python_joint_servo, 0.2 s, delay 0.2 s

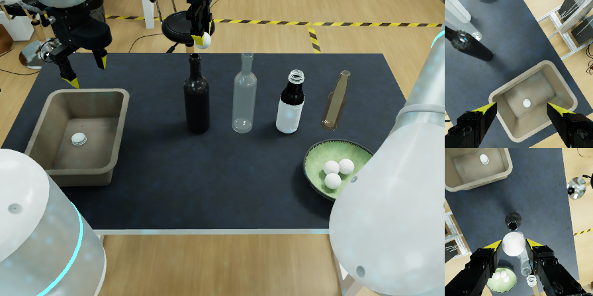R joints -133 40 26 82 -62 2 62, 813 48 299, 0 0 -100, 96 -27 0, 39. L joints 84 76 -17 102 95 -21 7, 735 312 252, 0 0 -100, -86 51 0, 81. Camera 44 17 789, 66 -2 -75, -1 -100 1
right.servo_j([-2.328, 0.705, 0.460, 1.428, -1.079, 0.041, 1.087])
right.gripper.move(0.039)
left.servo_j([1.459, 1.324, -0.305, 1.787, 1.665, -0.374, 0.119])
left.gripper.move(0.081)

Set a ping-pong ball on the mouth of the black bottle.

right.servo_j([-2.351, 0.665, 0.473, 1.405, -1.084, 0.055, 1.105])
right.gripper.move(0.033)
left.gripper.move(0.082)
